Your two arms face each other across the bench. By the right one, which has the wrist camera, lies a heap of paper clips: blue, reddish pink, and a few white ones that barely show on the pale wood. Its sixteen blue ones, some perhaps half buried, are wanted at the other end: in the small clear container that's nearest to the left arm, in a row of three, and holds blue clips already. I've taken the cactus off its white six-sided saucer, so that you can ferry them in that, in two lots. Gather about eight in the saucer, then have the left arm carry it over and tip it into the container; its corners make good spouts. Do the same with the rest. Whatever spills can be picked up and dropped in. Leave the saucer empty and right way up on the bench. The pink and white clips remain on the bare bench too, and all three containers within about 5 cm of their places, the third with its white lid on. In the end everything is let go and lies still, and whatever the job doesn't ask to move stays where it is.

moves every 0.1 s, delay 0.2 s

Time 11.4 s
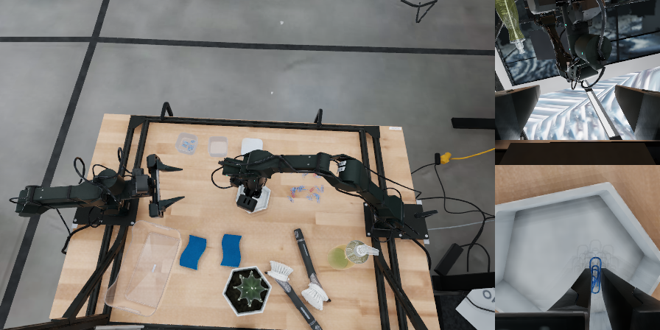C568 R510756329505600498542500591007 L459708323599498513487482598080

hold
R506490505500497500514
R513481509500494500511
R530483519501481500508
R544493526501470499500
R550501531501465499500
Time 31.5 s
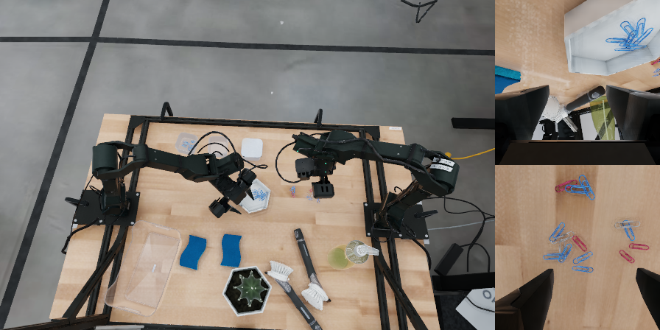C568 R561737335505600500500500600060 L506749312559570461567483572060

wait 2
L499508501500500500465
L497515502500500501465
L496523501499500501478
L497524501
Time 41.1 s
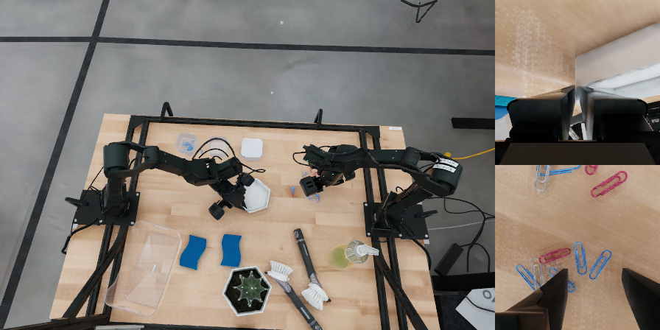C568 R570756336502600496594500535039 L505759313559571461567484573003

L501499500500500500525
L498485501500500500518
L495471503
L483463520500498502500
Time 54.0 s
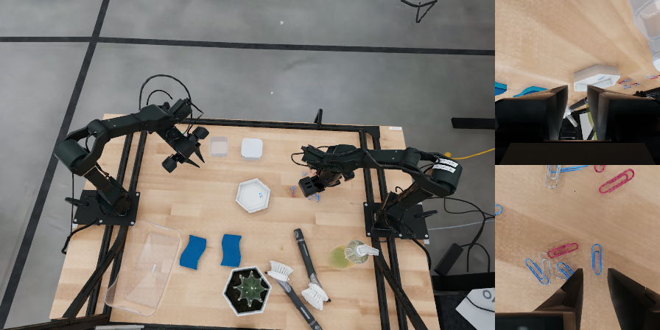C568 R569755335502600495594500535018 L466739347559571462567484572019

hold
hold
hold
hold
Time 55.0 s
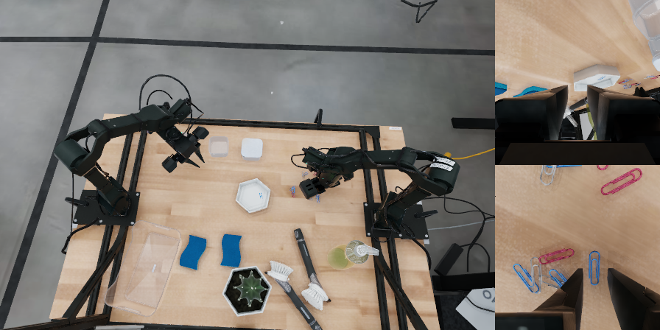C568 R570759335502600496591500541018 L466739347559571462567484572019

R500504500
R501502500
hold
hold
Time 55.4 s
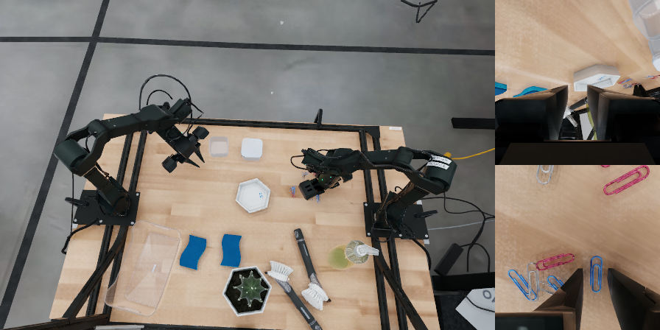C568 R569761335502600496591500540018 L466739347559571462567484572019

hold
R500500500500500500483
R500500499500500500483
R500500500500500500494
hold
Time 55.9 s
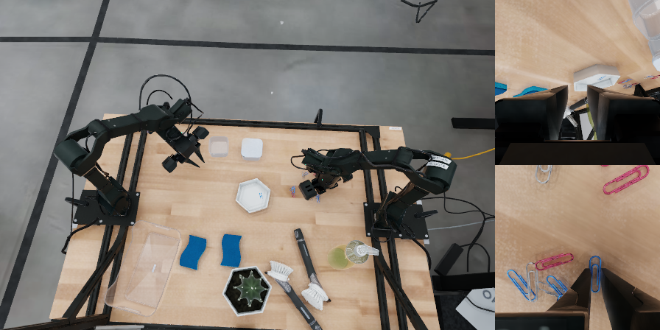C568 R570760335502600496592500540000 L466739347559571462567484572019

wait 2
R499487499
R498474499
R478470497500502500500
R459473495500503500500
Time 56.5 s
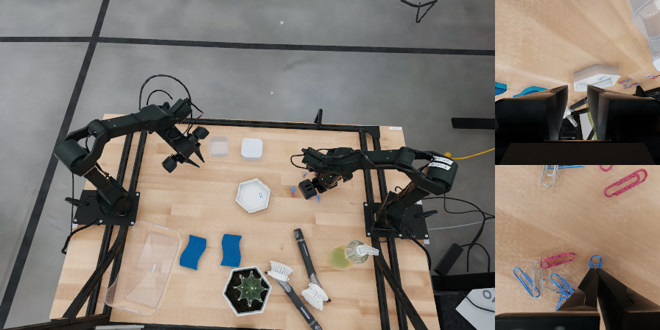C568 R569756335502600495592500540000 L466739347559571462567484572019

R445483495500504501500
R441492495500505501500
R439498494500506500500
R440497494500506500500
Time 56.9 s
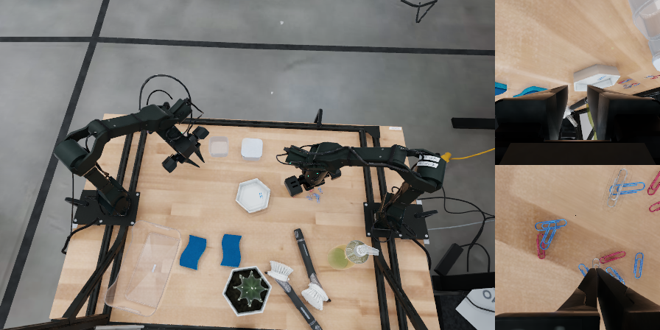C568 R549749334502600495593500536000 L466739347559571462567484572019

R440498494499506500500
R440497494499506500500
R443505494500505500500
R446513494500505500500
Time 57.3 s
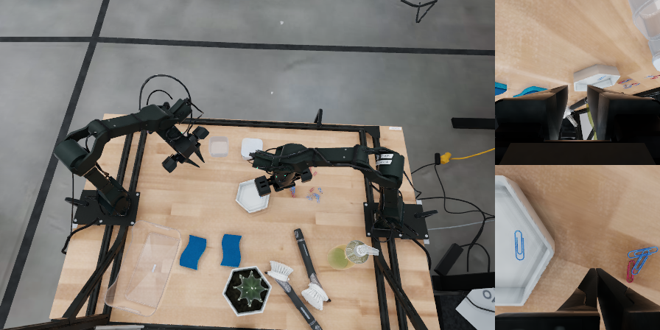C568 R528749332502600495596499529000 L466739347559571462567484572019

R463517496500503500500
R478515499
R491508500
R496501500
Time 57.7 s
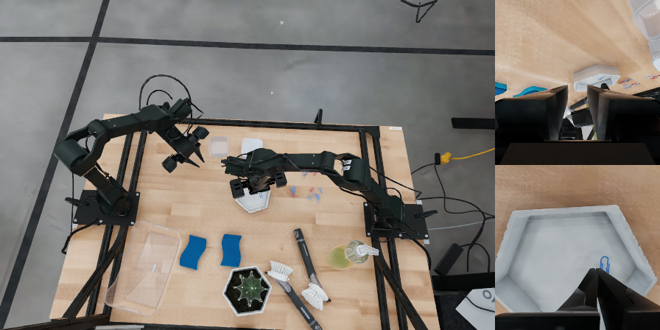C568 R510755331502600495597499523000 L466739347559571462567484572019

hold
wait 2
R509489501500500500517
R519479502500500500517
R541484504500498500513
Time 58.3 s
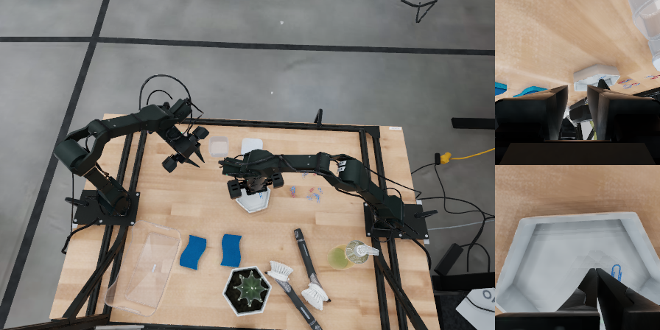C568 R509756331502600495597499523002 L466739347559571462567484572019

R558493506500495500500
R566501507500494500500
R566503507501494500500
R566504506501494500500
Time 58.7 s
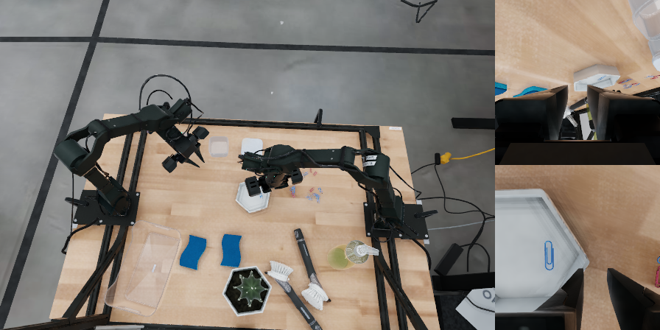C568 R527750332503600495596499527017 L466739347559571462567484572019

R566505506500494500500
R564509506500494500500
R562513506501494500500
R543514505501495500500
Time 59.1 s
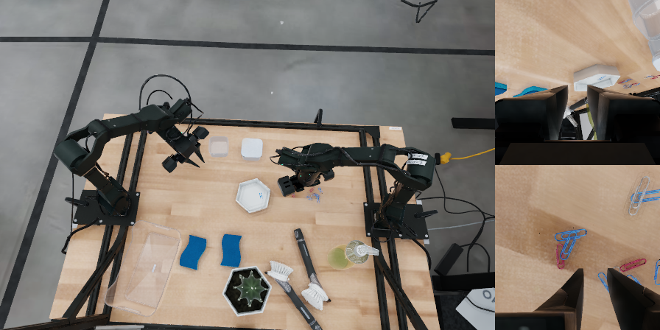C568 R554751334503600495594499535017 L466739347559571462567484572019

R526512503500497501500
R510506501
R504503500
hold
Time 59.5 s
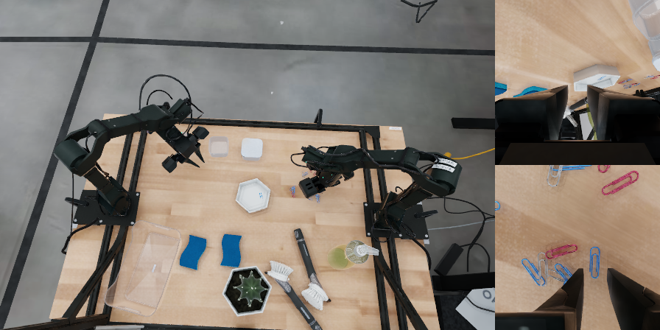C568 R569756335502600495592500540017 L466739347559571462567484572019

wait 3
R500508500
R499517500
R499515500
R500509501
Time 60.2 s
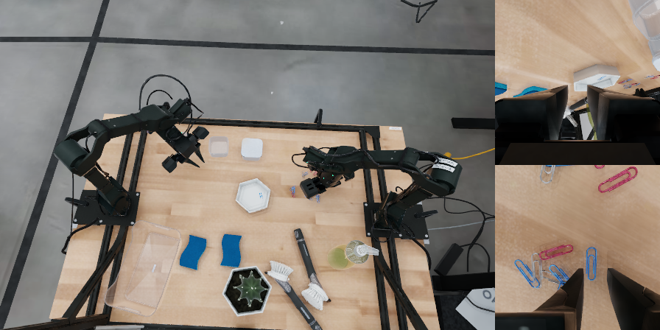C568 R570758335502600495592500540017 L466739347559571462567484572019

R500504500
hold
hold
hold
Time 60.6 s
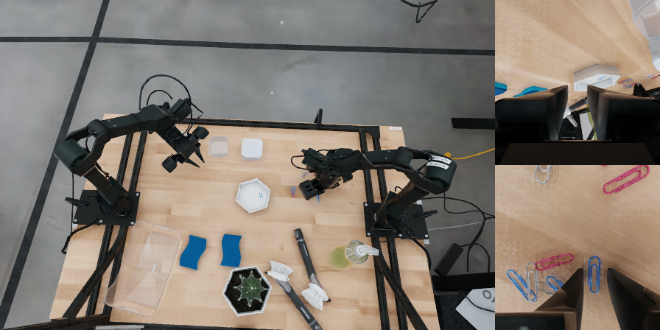C568 R570761335501600495592500540017 L466739347559571462567484572019

hold
R500501500500500499484
R501501500500500499484
R500501500500500500493
R500501500500500500494
R501501499500500500494
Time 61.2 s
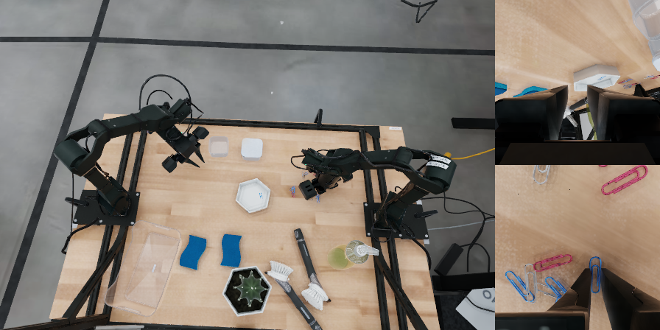C568 R570761335502600496592500540007 L466739347559571462567484572019

R501501499500500500494
R500488499
R498475499
R478469498500502500494
R460470496500503500494
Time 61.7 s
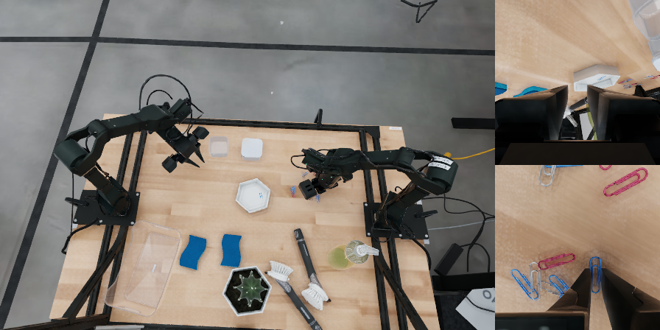C568 R569757335502600496592500540007 L466739347559571462567484572019

R445481495500505501494
R441492494500505500494
R440498494500505500494
R440497494500506500494
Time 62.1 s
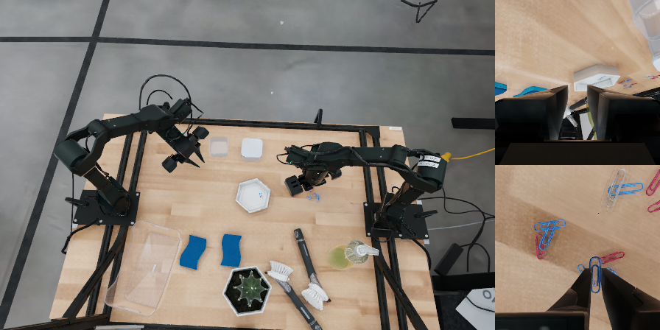C568 R549749334501600495594500535007 L466739347559571462567484572019

R440497494500506500494
R439497495500506500494
R443505495500505500494
R446513495500505500494
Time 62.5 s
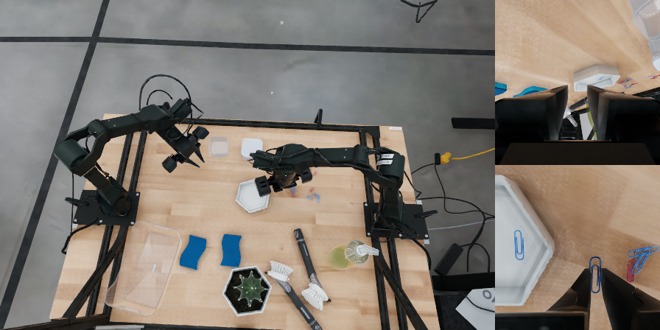C568 R525749332502600495596500527007 L466739347559571462567484572019

R463517497500504500494
R478515498
R491507500
R497502500
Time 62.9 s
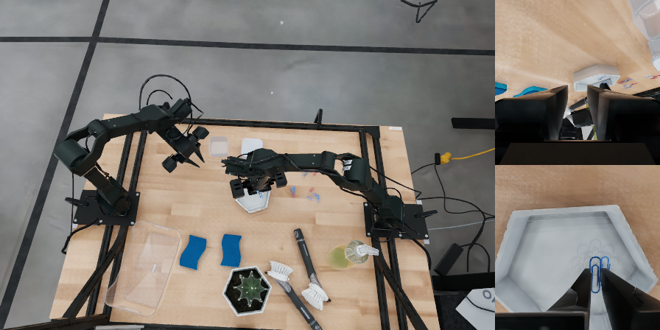C568 R509756331502600495597499523007 L466739347559571462567484572019

R500499501
hold
hold
hold
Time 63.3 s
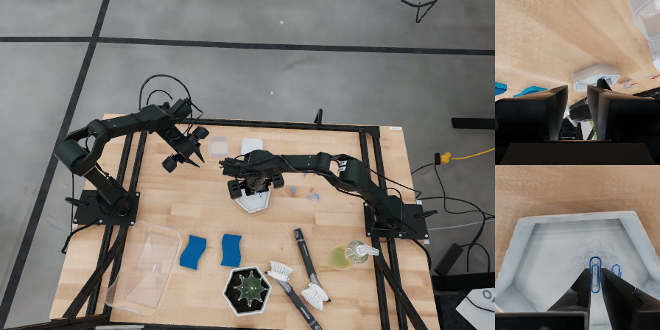C568 R509756331502600495597499523007 L466739347559571462567484572019

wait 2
R508489500500500500514
R516480498500501500511
R538484497500503499508
R554493496500505500500
R562501497500506500500
R562503496500505500500
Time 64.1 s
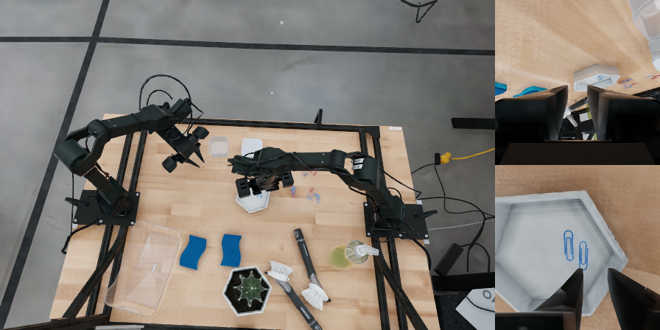C568 R522750329502600495598499519018 L466739347559571462567484572019

R563504495500505500500
R563505495500506500500
R562511496500506500500
R561516497500506500500
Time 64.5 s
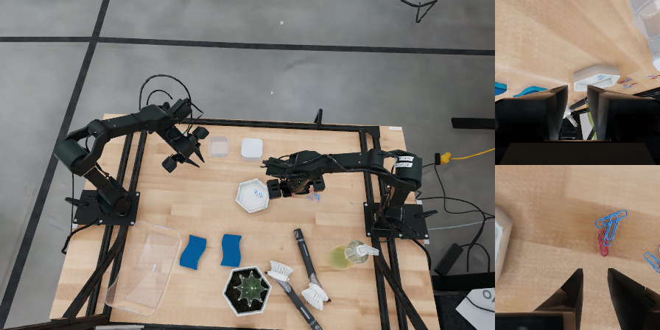C568 R544750327501600495599499513018 L466739347559571462567484572019

R544518497500504500500
R527518498500503500500
R512516499
R504514500
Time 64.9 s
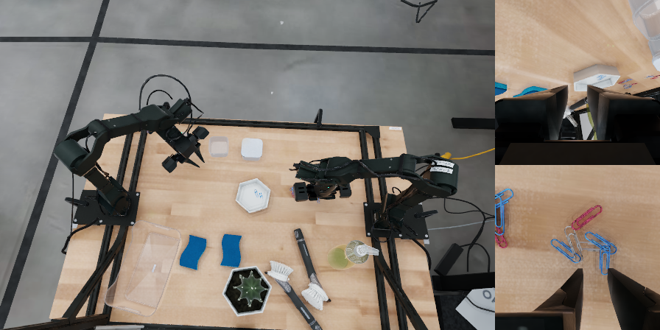C568 R565756326501600495600499505018 L466739347559571462567484572019

R500510500
R500507500
R500504500
R501502500
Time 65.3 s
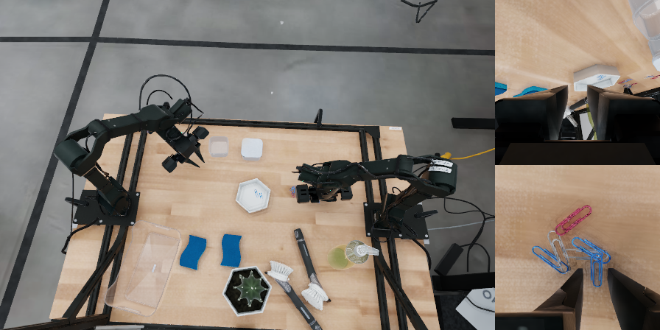C568 R566760326500600495600500505018 L466739347559571462567484572019

hold
hold
hold
R501500500500500500483
R500500500500500500483
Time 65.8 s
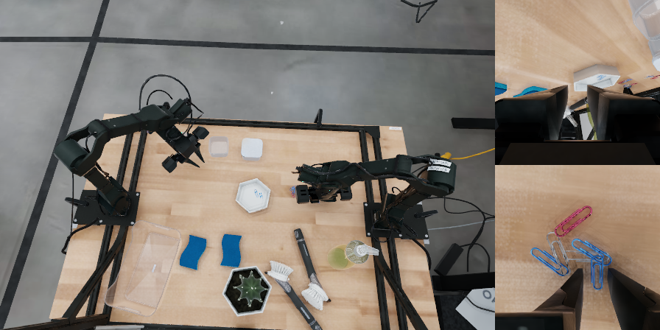C568 R566761326500600495600500505018 L466739347559571462567484572019

R501500500500500500494
R500500500500500500494
R500500500500500500494
R498485499
R497470499
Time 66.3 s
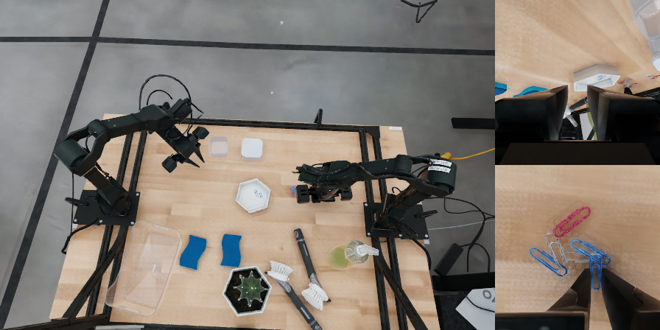C568 R567761326500600495600500504007 L466739347559571462567484572019

R472468500500504500494
R448474500499508500494
R432484500499511501494
R431493500500512500494
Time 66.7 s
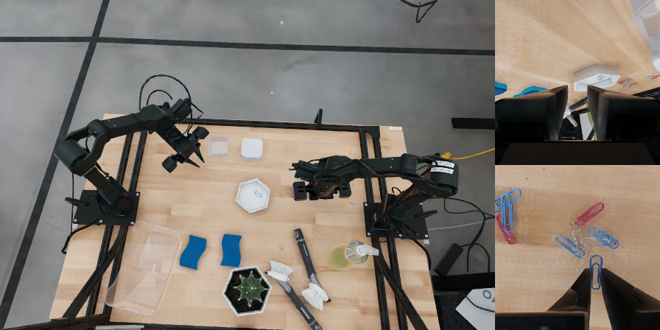C568 R559751326501600495600499502007 L466739347559571462567484572019

R429497500500512500494
R429498499500512500494
R433504500500512500494
R436511500500512500494
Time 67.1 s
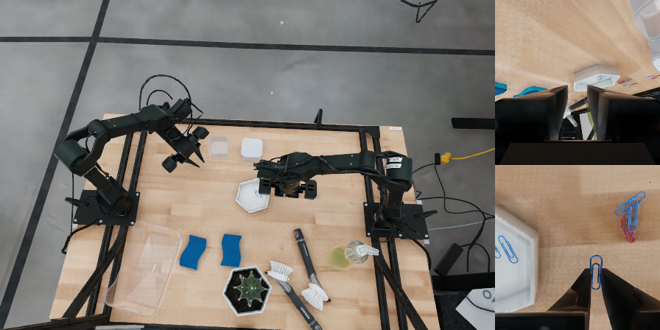C568 R527749327500600495599499484007 L466739347559571462567484572019

R455515500499508500494
R474516500500504501494
R490510500
R496503501
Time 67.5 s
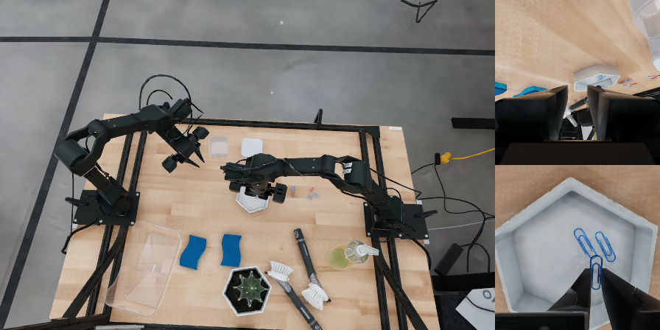C568 R510754328500600495596498472007 L466739347559571462567484572019

hold
hold
hold
hold
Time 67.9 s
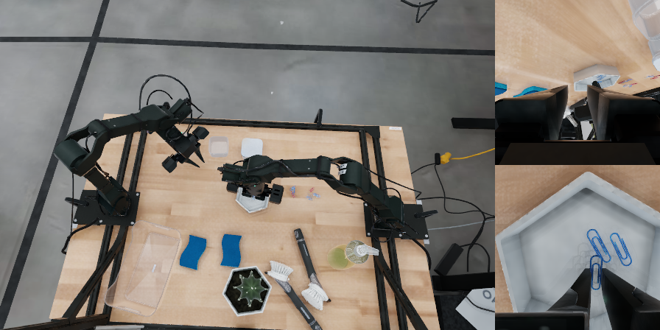C568 R508756328500600495596499472007 L466739347559571462567484572019

hold
R510489502500502500524
R519478505500504500524
R542484512500510500518
R560496516499515500500
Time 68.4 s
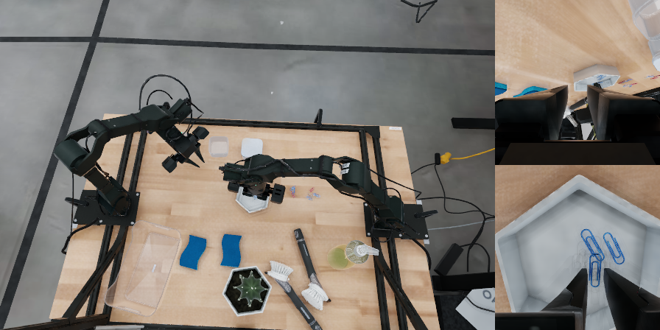C568 R510753328499600495596499471020 L466739347559571462567484572019

R567510518499518500500
R564516518500518500500
R547519512500513500500
R531519508500509500500
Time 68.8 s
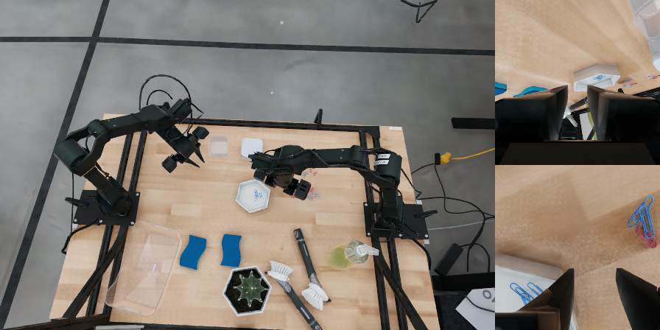C568 R537753335499600495586499449030 L466739347559571462567484572019

R513516504500504501500
R504514502
R499509500
R500506500
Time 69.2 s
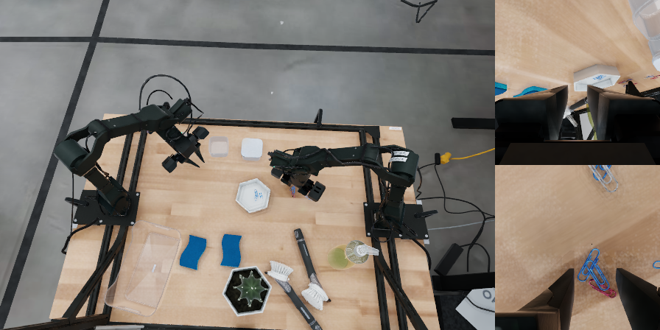C568 R545759337498600496581499442030 L466739347559571462567484572019

R500503500
hold
hold
hold
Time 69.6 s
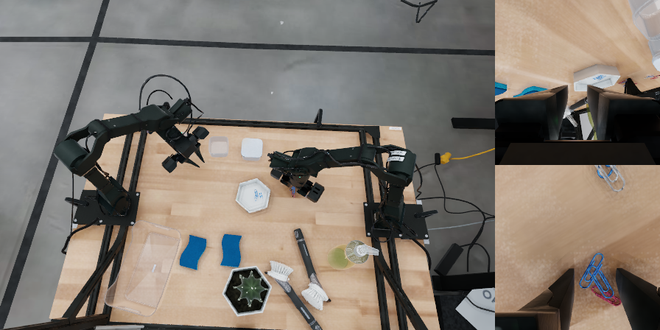C568 R545761337498600496581499442030 L466739347559571462567484572019

R500501500500500500471
R500501500500500500471
R501501500500500499483
R501500500500500499494
R500500500500500500494
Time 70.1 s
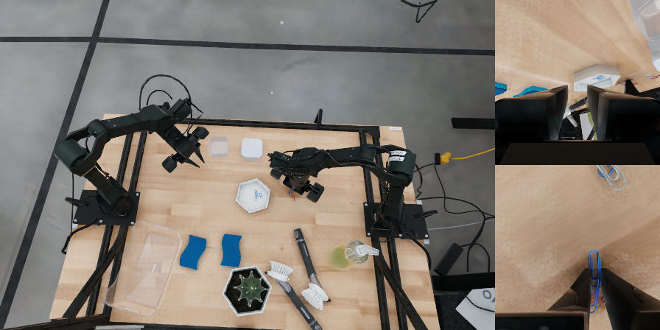C568 R545761337497600496581500442008 L466739347559571462567484572019

R500500500500500500494
R501491499
R499481499
R488471498500483500494
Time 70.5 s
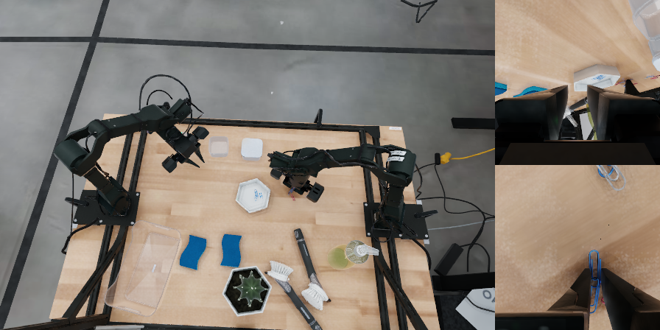C568 R545761337498600496582499442008 L466739347559571462567484572019

R479467497501466500494
R466477494501453500494
R459489492501450500494
R456496492501448500494
